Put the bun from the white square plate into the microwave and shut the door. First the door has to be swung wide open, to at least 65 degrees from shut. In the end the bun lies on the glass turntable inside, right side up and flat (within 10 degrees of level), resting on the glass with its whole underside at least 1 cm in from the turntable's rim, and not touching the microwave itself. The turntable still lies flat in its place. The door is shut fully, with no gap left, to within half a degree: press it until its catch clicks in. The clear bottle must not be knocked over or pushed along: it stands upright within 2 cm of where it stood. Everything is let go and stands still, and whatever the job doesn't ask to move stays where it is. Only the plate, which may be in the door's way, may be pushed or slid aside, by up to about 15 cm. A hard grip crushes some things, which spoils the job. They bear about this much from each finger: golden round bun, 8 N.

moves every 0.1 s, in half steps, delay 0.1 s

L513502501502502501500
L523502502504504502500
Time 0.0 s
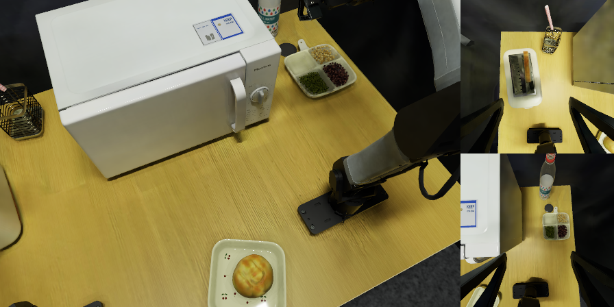C562 R545603381482588545592499539098 L378604307480588543590499543098

L551504504506510501500
L573500505512512503500
L586498505514514504493
L588498506515512505493
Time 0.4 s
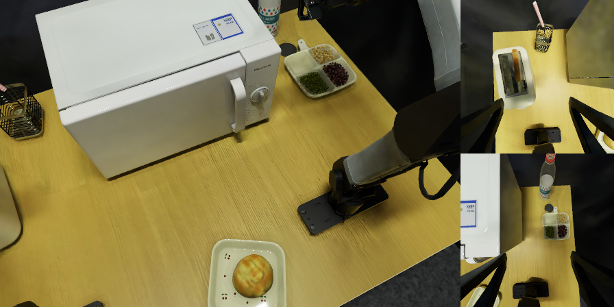C562 R545603381482588545592499539098 L387606308484587546593499535097

L561496506514506504500
L558500507514504504500
L562500509514506502500
L548500507510504502500
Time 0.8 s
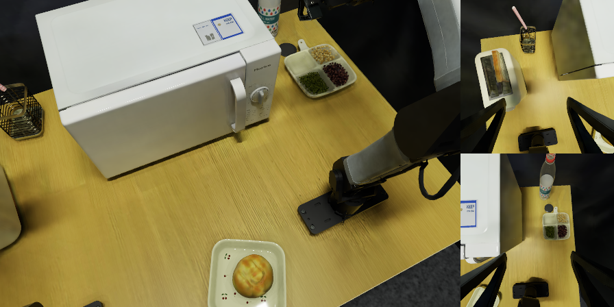C562 R545603381482588545592499539098 L400607309487584552596498527092

L548496507513502501494
L551496509514502504494
L568502510514508504494
L569498508516506503500
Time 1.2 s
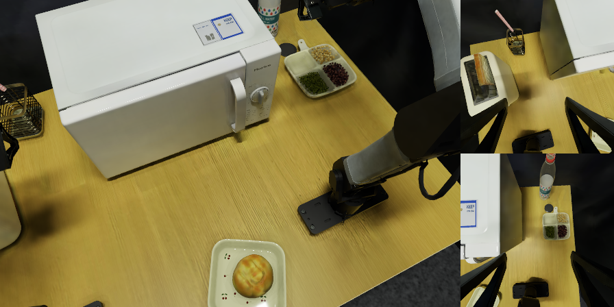C562 R545603381482588545592499539098 L411608310491582557598498518086

L562498509516502503495
L563498512516502503500
L565498513517502501500
L567498513519502502500
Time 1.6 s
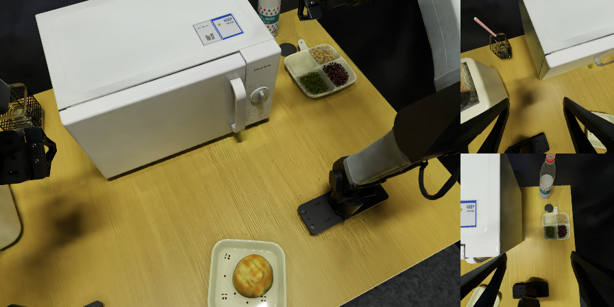C562 R545603381482588545592499539098 L424609310495579561600499509081

L568498514519502502494
L569496517519502502494
L545494517517498501500
L547504522517494501500
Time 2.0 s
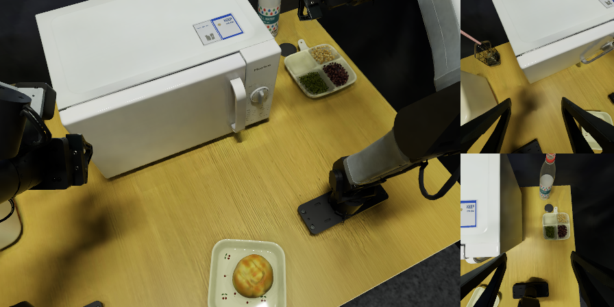C562 R545603381482588545592499539098 L439611311501575566600499499076

L554510525517494501500
L562512527517496501500
L564514532518494500493
L563512536521490499493
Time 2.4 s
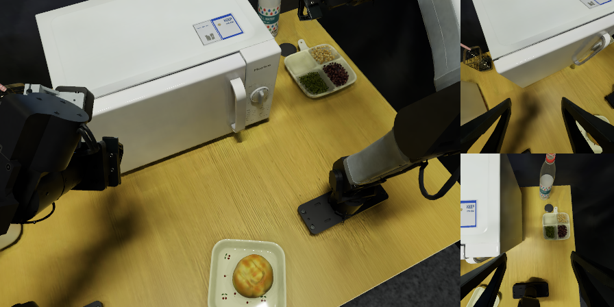C562 R545603381482588545592499539098 L450614314502571570600501496074

L568514539521490499500
L545508532516490499500
L545508532519490498495
L551510533519490498495
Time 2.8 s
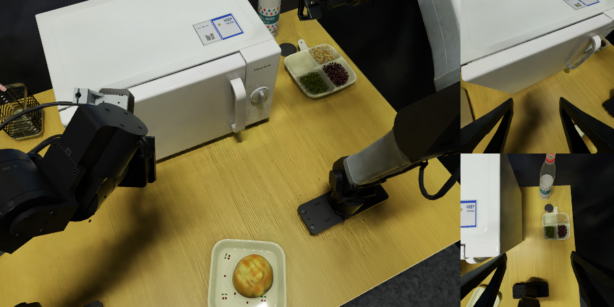C562 R545603381482588545592499539098 L460618317502568573600501496069

L567518536521492499500
L552516531516492499500
L550512530519492498500
L554508532519490498500
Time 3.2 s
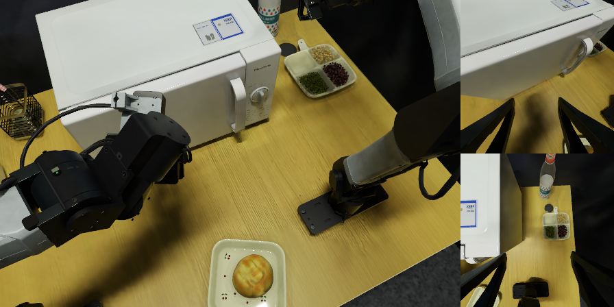C562 R545603381482588545592499539098 L470622322501563578600502497065

L570516535521492499500
L553512529516492499500
L554498532520492496493
L561488535523492493493
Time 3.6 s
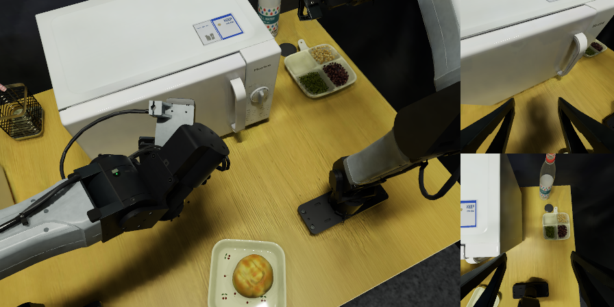C562 R545603381482588545592499539098 L480629325499560580600504498064

L576496540525492494500
L557496529518494495500
L554496530518492495500
L556490531520492494500
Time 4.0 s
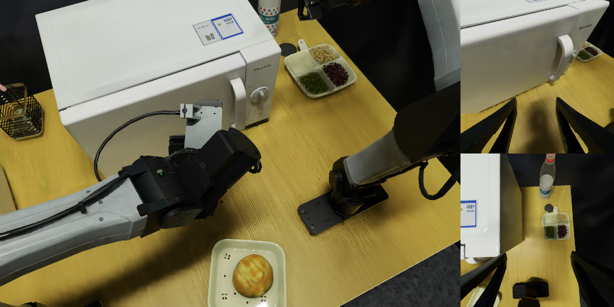C562 R545603381482588545592499539098 L489632329499555583600504498059

L568494534522492495500
L553498525517494497500
L541496521515494496493
L535488521515494496493
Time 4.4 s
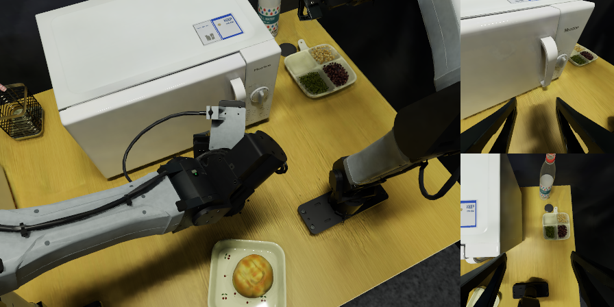C562 R545603381482588545592499539098 L499635333499550587600503500057

L535488519515494496500
L534492516512496499500
L527494513511496501500
L523490513511496501500
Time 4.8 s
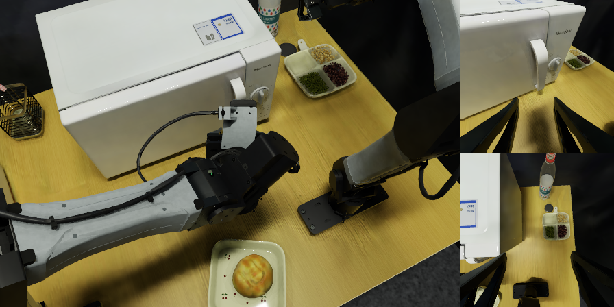C562 R545603381482588545592499539098 L504636335499547588600501501052

L519490511511496501500
L520492509508496502500
L520492509508496502500
L518492508508496502500
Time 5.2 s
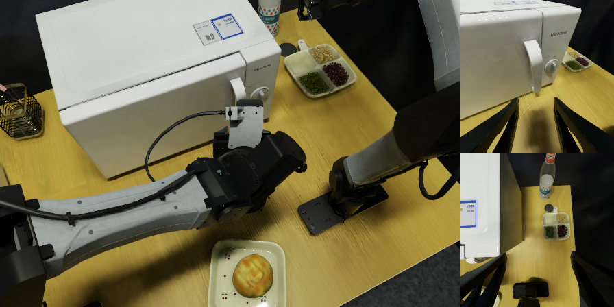C562 R545603381482588545592499539098 L507637337499545589600500501052

L511492505507496503500
L507492503505498503500
L505490503505498503500
L505488503505498503500
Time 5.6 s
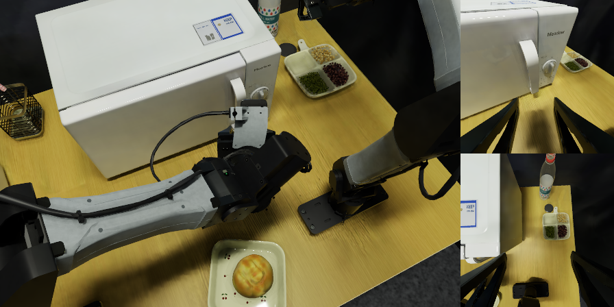C562 R545603381482588545592499539098 L508637337498544590600500502052

L504490502505498503500
L504490502505498503500
L504492502
L502496501
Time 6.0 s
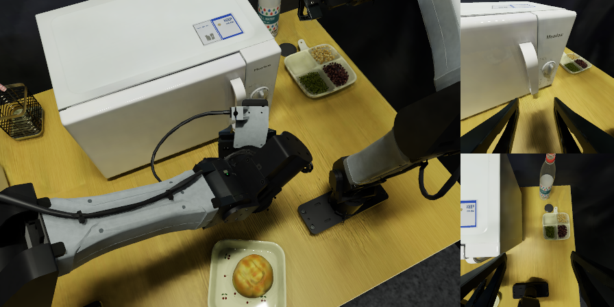C562 R545603381482588545592499539098 L508636338498542591600500502052

hold
hold
hold
L498504508496500500500
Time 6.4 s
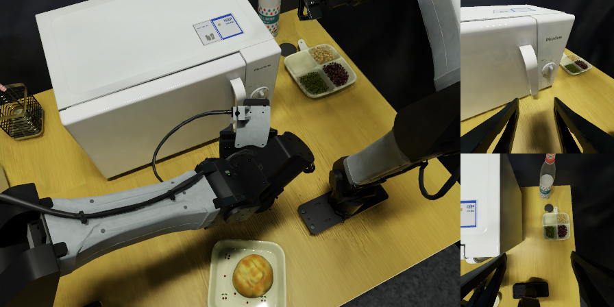C562 R545603381482588545592499539098 L508636338497541591600501503052

L497506516491500500500
L494514537480500500500
L490524550469502501500
L482532558464500501500
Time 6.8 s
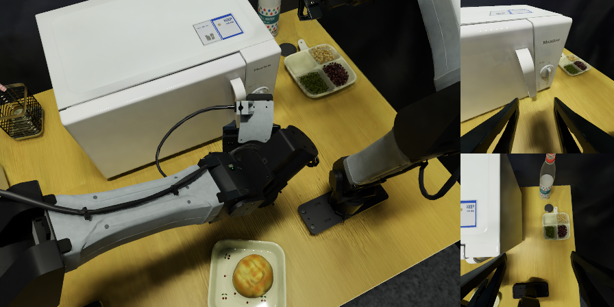C562 R545603381482588545592499539098 L510635341497543590600500503052

L480538552464502501500
L486540535471504502500
L490536526478506501500
L493528514484506501500
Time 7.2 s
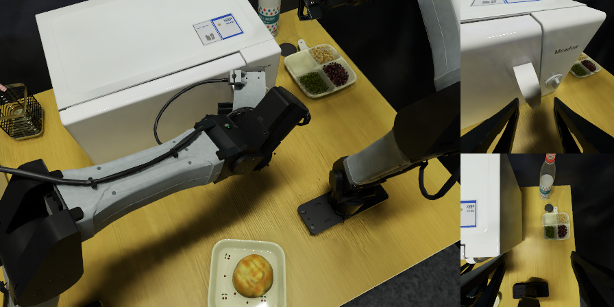C562 R545603381482588545592499539098 L507637351496553585600500505052

L497520512487504500500
L497512507491504500500
L496512503492504498500
L494512499491504500460
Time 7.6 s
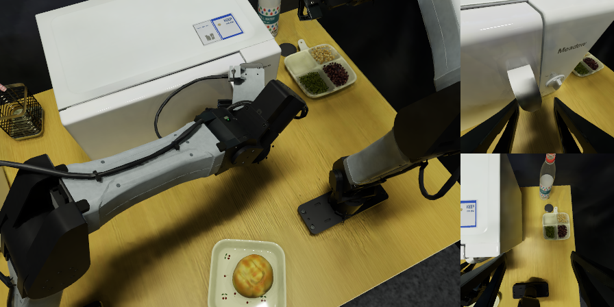C562 R545603381482588545592499539098 L507638353496555583600501504052

L494512499491502500460
L494512499494502499466
L501512498493504497476
L501512498494504499476
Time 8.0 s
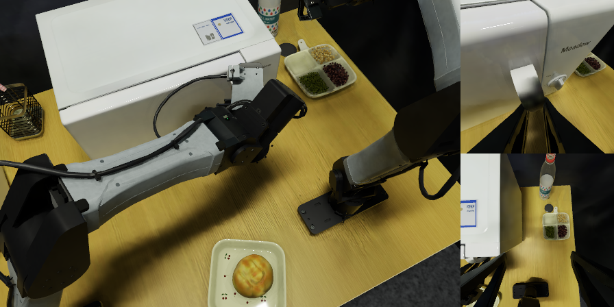C562 R545603381482588545592499539098 L506638353495556583600502505024

L501510498494504499476
L501510494494506499490
L503510488494508499490
R494500489502496501500 L506512474496512500490
R490500475502492501500 L509512462495516502490
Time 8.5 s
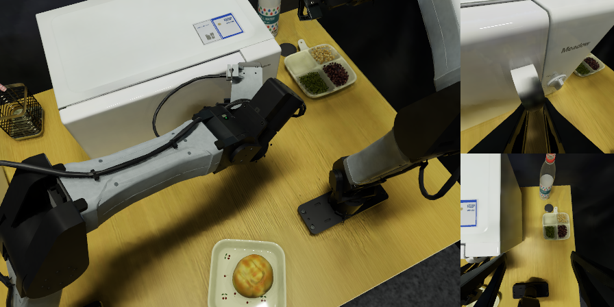C562 R545603381482588544592499539098 L507638353497556583600500504023

R479500450505484504500 L512512442496524505490
R467494429508476506500 L512510426494528508490
R468492436508478506500 L513510425493528510490
R461494437508476506500 L514510400490532513490
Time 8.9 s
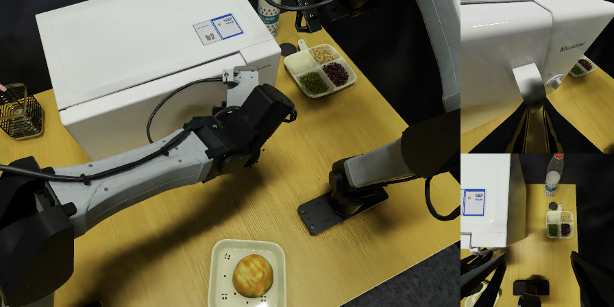C562 R542604373478587545589499545098 L507638352504553585600495499023

R455504437506472505500 L514510381489538515490
R454512439502474505500 L511510386490536513490
R453510449505476504500 L503512395494534513490
R452510460505478504500 L497510402498532510490
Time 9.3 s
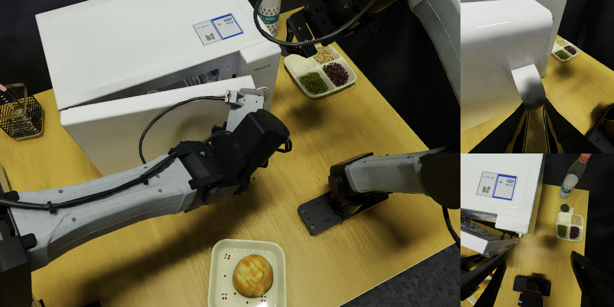C562 R536605364471585543582499557098 L509639339516557581598497483023

R452514466505478504500 L495510398500534509490
R454516472505480503500 L488510397500536509490
R455516474507482503500 L484510398500536509490
R455514474507482503500 L480510400500536509490
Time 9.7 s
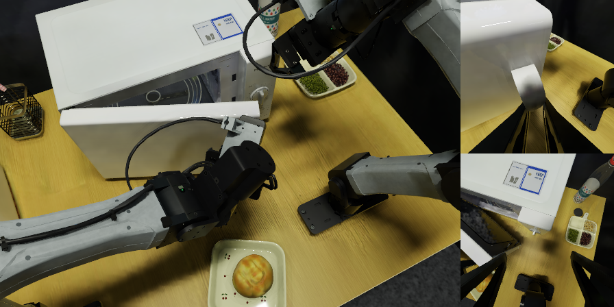C562 R527608355462584538571500570098 L509639323532557576593497463023

R455514474507482503500 L474508404501534507490
R455514473507482503500 L470508404501534507490
R456516471506482505500 L466508407501534507490
R458514467506482505500 L462508412501534507490
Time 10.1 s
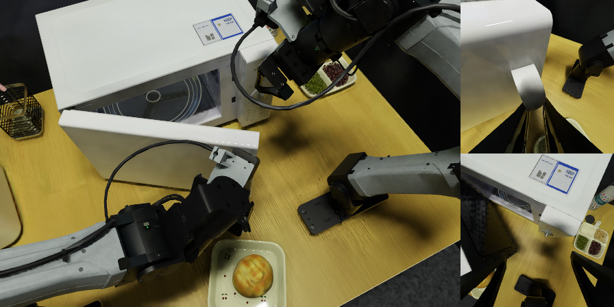C562 R520612349457584533560499580098 L506639308545557568584497446023

R459514465506482505500 L457508412501536507490
R460512463506482505500 L454508414502534505490
R464514463506482507500 L448508418504534506490
R466516460507482508500 L446506422504534506490
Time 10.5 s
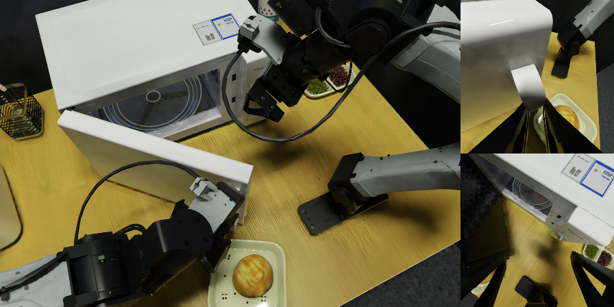C562 R514615343453584529550498586098 L501640296556558560574498433023

R466514460507484508500 L444506425504534506490
R468514456507482510500 L439506427504534506490
R469512457505484509500 L436506430505536504490
R471514458505484509500 L435506432505534504490
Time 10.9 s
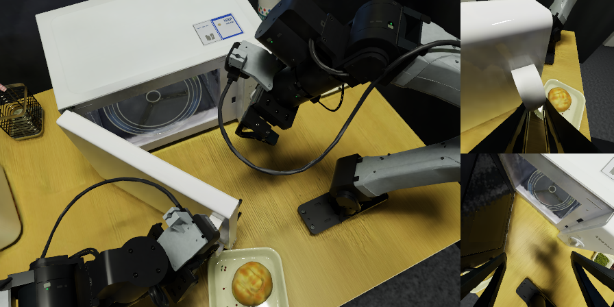C562 R509620333448582523536497593098 L492640281567558546558498419023

R473512454505482509500 L432508437505534504490
R476516451504482511500 L428508442505534504490
R479514450504482511500 L427508444505534504490
R479516441504480511500 L435508454505530504490
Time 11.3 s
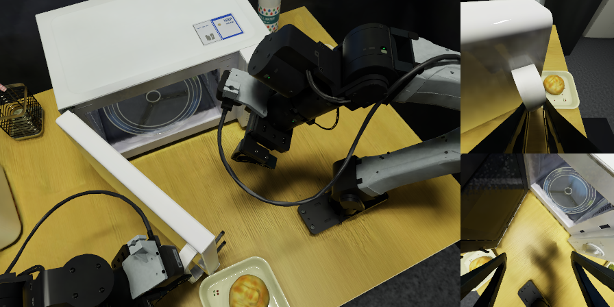C562 R505624324444581516523497597098 L481640271575558532541497409023

R480518435503478512500 L445508466505524504490
R484514450502484510500 L463504480505514503490
R488514450501484512500 L476502491506508501490
R490512442500482513500 L482502496506506501490
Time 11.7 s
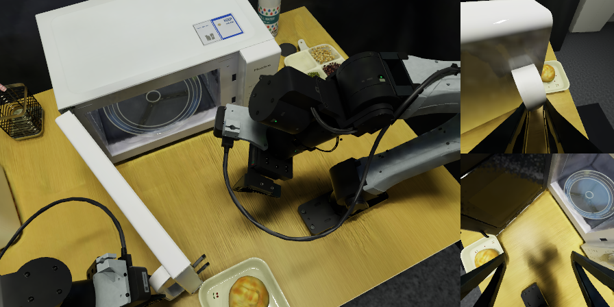C562 R504628313441581508509496600098 L474640265579558522529497404023

R491512447501484512500 L487502500506504501490
R496512447499484513500 L490502502506500501490
R498514444499482513500 L495502506506498501490
R499512451499484513500 L495502506506498501490
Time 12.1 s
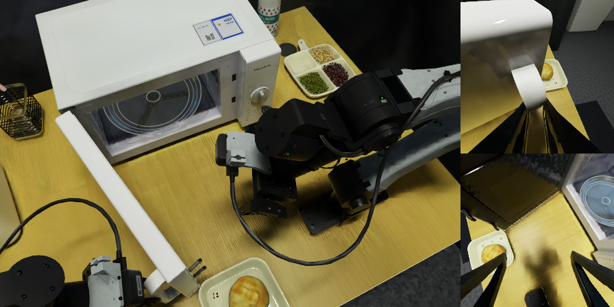C562 R504633303438579500495496600098 L472640264579558520526497404023

R503512446497484512500 L495502506506498501490
R506514441496482514500 L495502506506498501490
R507512448497484512500 L495502506506498501490
R511514448495484511500 L497502507506498501490
